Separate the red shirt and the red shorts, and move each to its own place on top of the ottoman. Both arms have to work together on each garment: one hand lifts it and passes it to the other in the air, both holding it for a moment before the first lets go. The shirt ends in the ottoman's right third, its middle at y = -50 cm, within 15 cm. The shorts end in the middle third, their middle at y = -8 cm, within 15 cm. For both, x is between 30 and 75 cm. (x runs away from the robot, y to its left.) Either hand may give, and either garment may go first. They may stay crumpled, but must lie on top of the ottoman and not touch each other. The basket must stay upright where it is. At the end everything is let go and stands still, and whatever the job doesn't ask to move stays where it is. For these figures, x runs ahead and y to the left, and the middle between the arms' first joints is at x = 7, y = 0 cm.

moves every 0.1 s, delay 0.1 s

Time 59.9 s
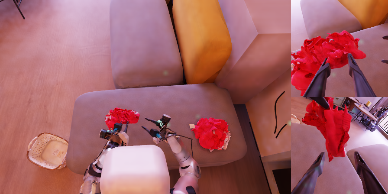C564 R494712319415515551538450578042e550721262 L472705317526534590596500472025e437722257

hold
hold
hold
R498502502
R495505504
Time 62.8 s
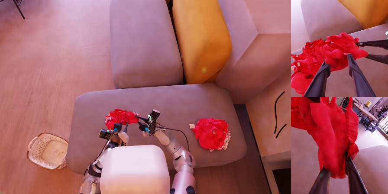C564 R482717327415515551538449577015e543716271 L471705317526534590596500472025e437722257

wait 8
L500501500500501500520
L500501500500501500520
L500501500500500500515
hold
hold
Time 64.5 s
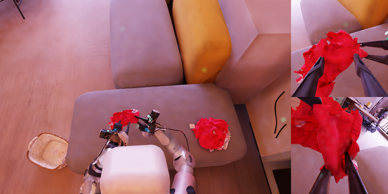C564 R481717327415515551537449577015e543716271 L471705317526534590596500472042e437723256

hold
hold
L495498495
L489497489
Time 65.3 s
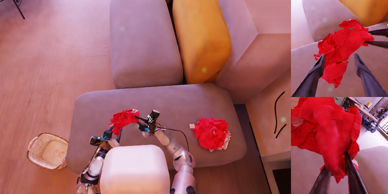C564 R482717327416514552538448576014e543717271 L458705307526531592596500473042e427724244

R501512502507502497490 L458533486503494500500
R501517503510504496490 L459534488503494500500
R502524503514505495490 L461535489502494500500
R503528504518506495490 L463534490502495499500
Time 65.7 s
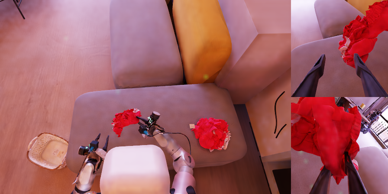C564 R483724329419509558539434565014e542718270 L441719302518525595598500482042e422724224

R505533504520507493490 L473524493501496500500
R508536503521507491490 L483515495500497500500
R513534500518506490490 L492506498
R516532498515505490490 L498501499
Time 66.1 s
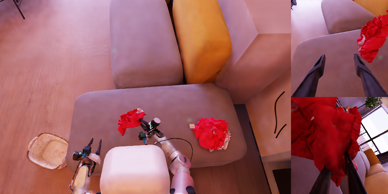C564 R487738331427499568536414537014e538721268 L433726299514524596599500486042e421722217

R522528496511504490490
R525524494507503489490
R532521492503503488490
R535519490500502488490
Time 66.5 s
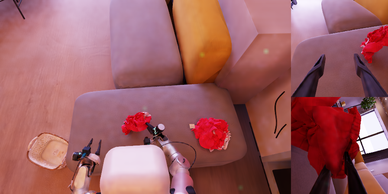C564 R498748329430501572524406524014e540722266 L433726299514524596599500486042e421722216

R535516490499501489490
R533513490498501490490
R528511492498501491490
R523510493499501492490
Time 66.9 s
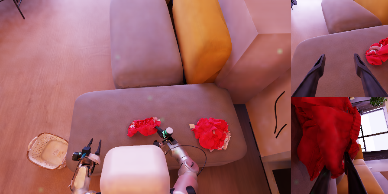C564 R512754325433513573510404526014e549721262 L433726299514524596599500486042e421722216

R516507494499500495490
R512505495499500496490
R506503497
R503502499
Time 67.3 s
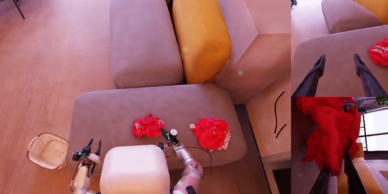C564 R517756324434517573505404526014e552720261 L433726299514524596599500486042e421722216

hold
hold
hold
hold
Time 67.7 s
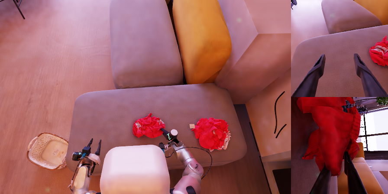C564 R518756324434517573504404527014e552720261 L433726299514524596599500486042e421722216

hold
R502504498499500499490
R505508497497500498490
R510514494495500496490
R513518492494500495490
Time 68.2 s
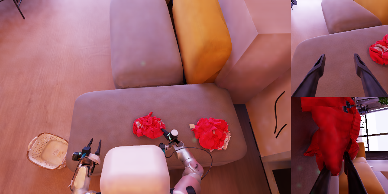C564 R520759322435522573501405530014e552720261 L433726299514524596599500486042e421722216

R514519491494500494530
R515520491493500494530
R511515493495500496522
R507510496497500497500
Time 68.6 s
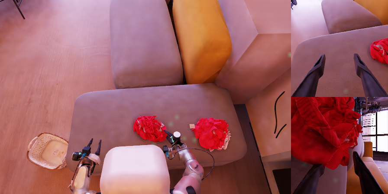C564 R526766319437532571494407537042e552721260 L433726299514524596599500486042e421722216

R503505498
hold
R504500497497500498500
R509502494494500495500
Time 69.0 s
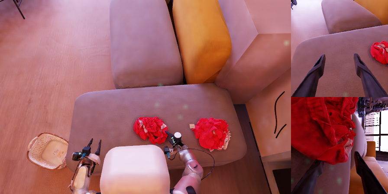C564 R527767319437536569492409540042e554720259 L433726299514524596599500486042e421722216

R521506486487500489500
R528507480482500484500
R531503479481500483500
R528500479481501484500
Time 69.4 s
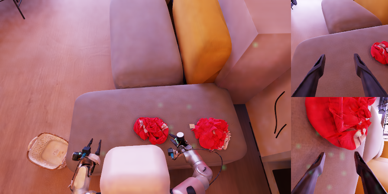C564 R537770312448563558475424560042e563714255 L433726299514524596599500486042e421722216

R518486482489510499500
R508473485497518514500
R504469486499519517500
R502469488499518515500
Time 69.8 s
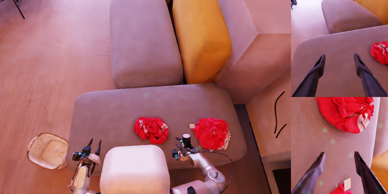C564 R542760305453563561498429571042e572706250 L433726299514524596599500486042e421722216

R501478491499513510500
R501487493499508506500
R501494497499504503500
hold
